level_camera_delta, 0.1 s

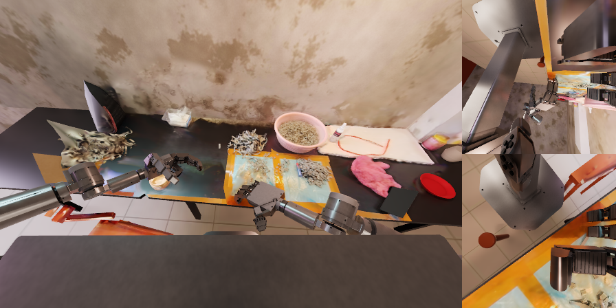R 99 661 209, -1 96 -29, 28 -28 -92, 124, tips -60 -28 152, -102 -169 146, -78 -189 142, -6 -90 64. L -188 563 322, 78 6 -62, 42 68 59, 128, tips -61 47 147, -94 191 127, -73 217 120, -11 105 33. Base. Camera 704, 0 79 61, 100 0 0

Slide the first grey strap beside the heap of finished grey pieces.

R500501498500507500501t500500500i500500500m499498500r500500500 L500500500500500500499t499500500i500500500m500501500r500500500 B500500501
